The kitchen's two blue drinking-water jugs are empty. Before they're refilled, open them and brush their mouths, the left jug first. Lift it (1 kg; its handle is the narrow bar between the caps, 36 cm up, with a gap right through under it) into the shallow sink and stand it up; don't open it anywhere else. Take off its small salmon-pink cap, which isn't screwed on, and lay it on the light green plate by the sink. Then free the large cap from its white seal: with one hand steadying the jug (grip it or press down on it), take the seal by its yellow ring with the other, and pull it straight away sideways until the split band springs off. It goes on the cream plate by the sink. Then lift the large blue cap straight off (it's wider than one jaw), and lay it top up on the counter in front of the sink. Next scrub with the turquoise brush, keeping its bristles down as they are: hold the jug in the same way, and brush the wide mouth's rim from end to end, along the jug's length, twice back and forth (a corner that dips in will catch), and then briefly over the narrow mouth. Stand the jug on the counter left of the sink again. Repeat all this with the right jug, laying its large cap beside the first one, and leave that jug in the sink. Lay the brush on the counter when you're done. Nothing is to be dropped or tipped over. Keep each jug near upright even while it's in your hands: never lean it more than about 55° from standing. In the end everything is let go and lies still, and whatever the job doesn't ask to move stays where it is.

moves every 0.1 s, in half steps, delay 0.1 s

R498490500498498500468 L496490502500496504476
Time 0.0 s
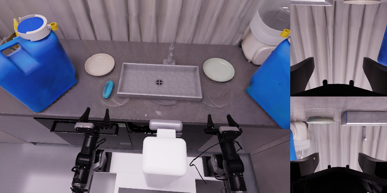C559 R586682333500505600400499500086 L443675338509491599401503510086

R496480502498498500468 L490482502498494508476
R490458506494496500481 L480462507497488518487
R484432509492492500500 L473438511497482526500
R473400519490488499500 L459408518498476538500
R465388528488484499500 L449394523496470544500
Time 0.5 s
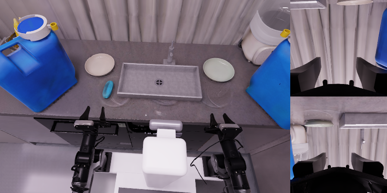C559 R585680334497512599400498498055 L440672339503495600400495503062

R452388544484480497500 L432380533489464557500
R443392557480476497500 L420370542485460565500
R429404572478474495500 L404370549478458571500
R422414580476472493500 L397372553474460573500
R418432582478474493500 L387380556468462574500
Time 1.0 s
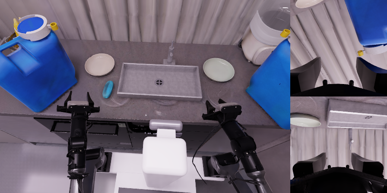C559 R572662346481532593402498480055 L422648348474504597415451480062

R418442578480474493500 L379384554464464574500
R429454566484478495500 L374392552462468572500
R439458555488480495500 L372398548459472568500
R456464538494486496500 L376406544459478562500
R467462524500490500500 L378412540461480558500
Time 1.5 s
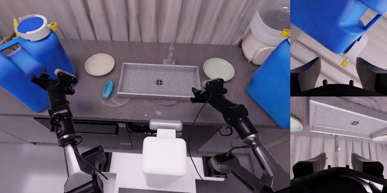C559 R560660359471549582405498468055 L398632359451513586450414485062

R482462509504494502500 L394424533464484550500
R490462502506496502500 L407428525470488544500
R494460498508498502500 L427436514476490535500
R496460498508498504500 L440440505482492531500
R498460498508498504500 L462446498489494525500
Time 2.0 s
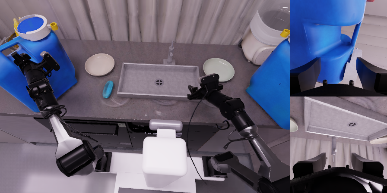C559 R557660361469552580406498465055 L376625369439522576477403509062

R500460498510498503500 L476448493495496520500
R500466498508500502500 L491448488503498514500
R502478496506500502500 L501448484506500510500
R502484496 L509448482510500507500
R502492496 L513448481512500507500
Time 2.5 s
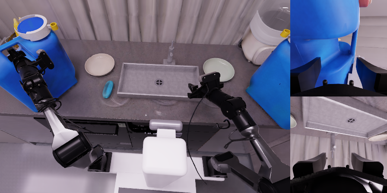C559 R556656361468549581407498464055 L370625370436524573484403518062

R502496498 L513448483512500505500
L513448483512500505500
L513452483512500505500
L511466485508500504500
L506480492
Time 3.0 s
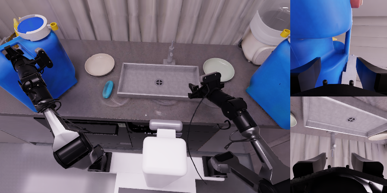C559 R556655361468549581407499464055 L371621369436520574486402515062

L502492496
hold
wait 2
L496502504
L492502508
L487502517
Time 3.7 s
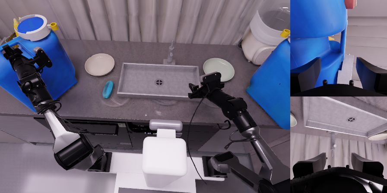C559 R556655361468549581407499464055 L371618368436518575487402513062

L481506523
L472512535498498500500
L466512542
L458510550
L457506556502500504500
